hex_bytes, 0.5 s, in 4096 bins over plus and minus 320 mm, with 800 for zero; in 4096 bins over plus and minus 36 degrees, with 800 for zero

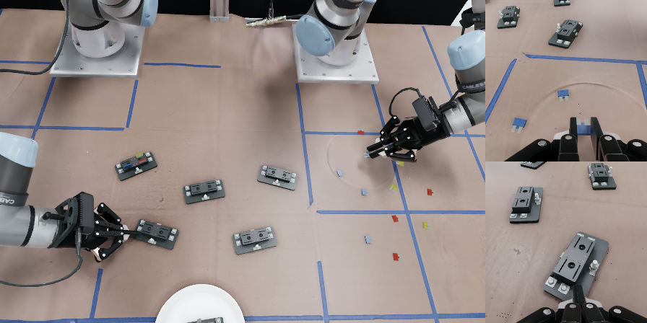R -205 778 252, 72 68 16, 22 0 -98, 0. L 380 741 470, -75 65 -11, -12 2 99, 16. Camera 798, 5 86 50, 100 -6 0

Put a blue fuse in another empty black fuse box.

800800800800800800FED87C7E97DF6D86299EDFFF
